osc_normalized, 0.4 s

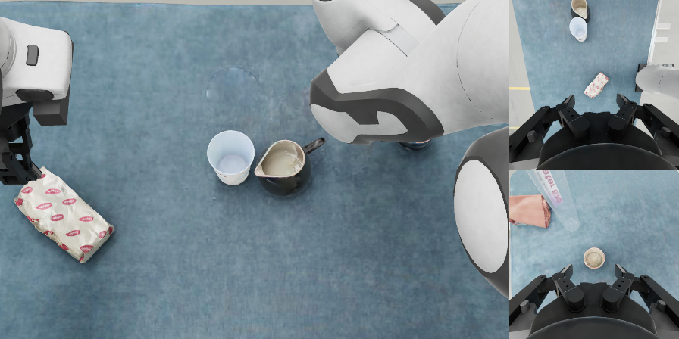R 453 -247 82, -11 -42 -90, -97 25 0, 85. L 326 247 296, -2 -1 -100, -100 -2 2, 85. Camera 38 -10 1006, 33 0 -94, -1 -100 0

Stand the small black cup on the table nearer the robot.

[-0.016, -0.055, -0.101, 0.000, 0.000, 0.000, -1.00, 0.000, 0.000, 0.000, 0.000, 0.000, 0.000, -1.00]
